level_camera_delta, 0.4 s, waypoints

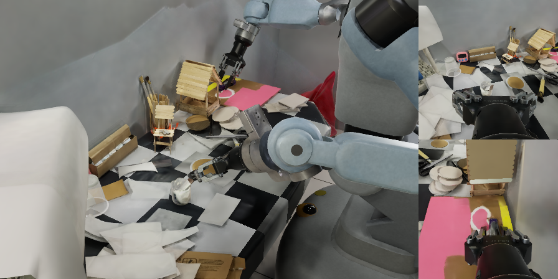R 52 689 1486, -42 83 -37, -78 -12 61, 38. L -7 577 805, -53 59 60, 74 -2 67, 104. Camera 713, 0 53 85, 100 0 0

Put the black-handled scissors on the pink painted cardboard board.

R500468499500500500501
